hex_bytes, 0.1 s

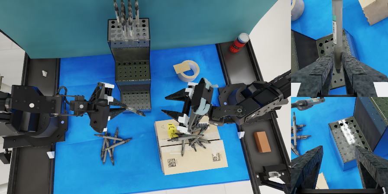R 69 507 127, -85 47 26, 30 1 96, 40. L -79 545 127, 76 64 12, -19 39 -90, 8. Camera 779, 0 96 29, 100 0 0

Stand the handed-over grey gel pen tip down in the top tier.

88B7E97F479A89C8735BD87E7BA7C980883574BFFF
